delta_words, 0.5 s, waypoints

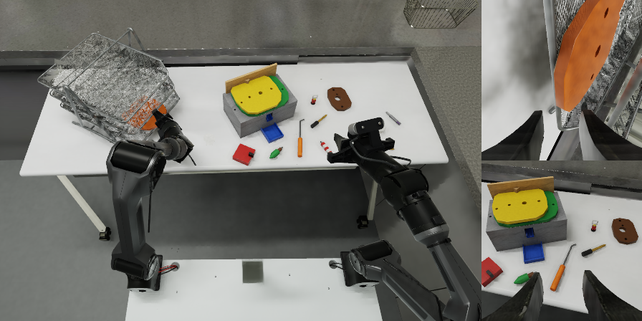R 265 610 408, -22 48 85, 97 -1 26, 32. L -248 821 609, -39 46 80, -47 -84 26, 31. Camera 895, 1 87 49, 100 -1 0

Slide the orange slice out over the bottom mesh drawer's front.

R right 0 open 1 L left 12 down 14 away 13 cw 1 tipleft 1 open 1
